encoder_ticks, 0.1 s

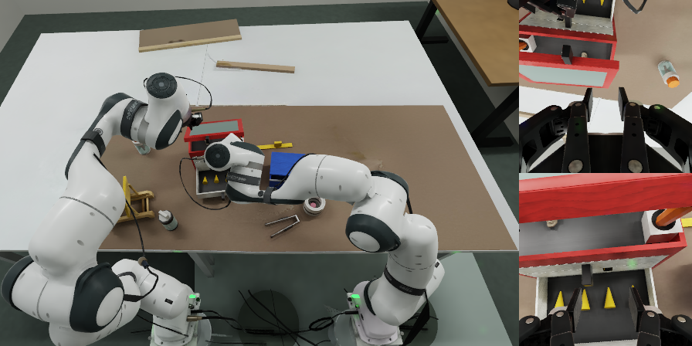R joints 37 25 20 -92 -42 131 76, 489 195 180, 53 7 -85, 5 -100 -5, 52. L joints -26 -26 7 -124 18 118 144, 503 310 358, 39 9 -92, -24 97 0, 33. Camera -143 49 1130, 51 0 -86, 0 -100 -1
2465,2328,2275,999,1566,3537,2917,52,1755,1751,2133,642,2250,3395,3690,33

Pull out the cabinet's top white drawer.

2499,2405,2257,1070,1509,3538,2907,52,1755,1750,2133,642,2250,3395,3690,34
